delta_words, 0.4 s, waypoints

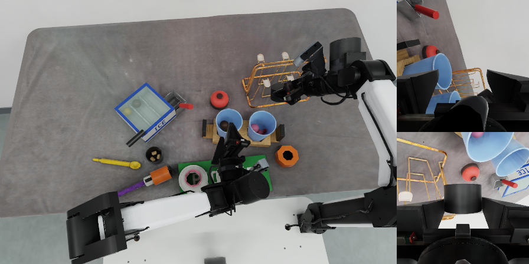R 231 603 351, -56 76 32, -75 -31 -59, 54. L 72 620 223, -3 21 98, 26 -94 21, 72. Camera 796, -1 94 35, 100 1 0

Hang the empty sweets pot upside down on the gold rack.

R right 109 down 4 away 61 tipaway 27 cw 10 tipleft 3 close 15 L left 59 down 15 near 13 tipaway 2 ccw 17 tipright 26
